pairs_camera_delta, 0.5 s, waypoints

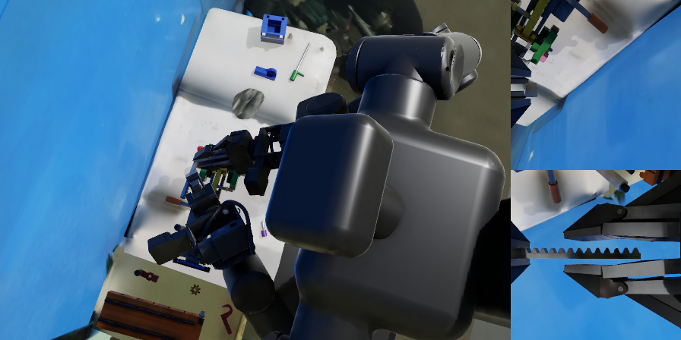R -119 -23 1008, -93 15 33, -33 -74 -59, 10. L -126 25 953, -34 -50 80, -31 -74 -59, 22. Camera 1150, 0 -19 -98

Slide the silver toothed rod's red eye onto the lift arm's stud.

R: position x=+1 y=+1 z=+0 rotation rx=+0.3 ry=+0.7 rz=-0.6 grip=-10 | L: position x=-4 y=-6 z=+9 rotation rx=-0.2 ry=+0.0 rz=+0.1 grip=-22
